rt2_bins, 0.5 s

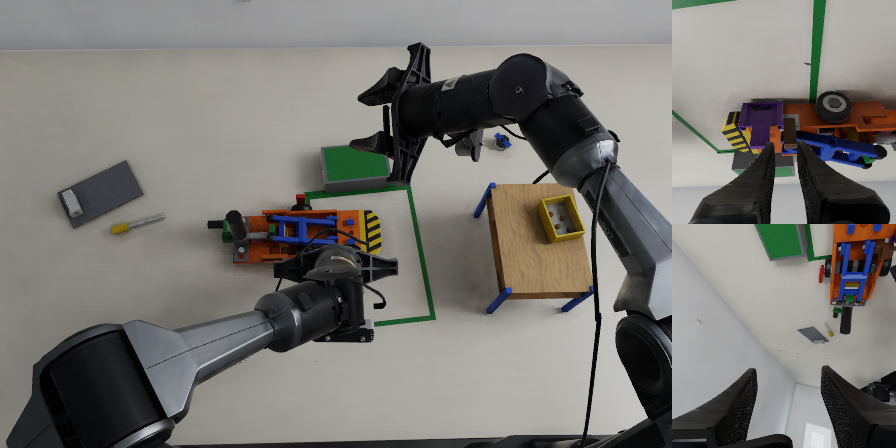R 401 -44 260, 32 66 -68, -95 20 -26, 54. L 292 -4 76, 53 -1 -85, 1 100 0, 19. Camera 3 3 850, 41 -1 -91, -2 -100 0

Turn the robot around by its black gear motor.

0 128 128 128 128 128 128 118 130 130 129 124 128 133 209
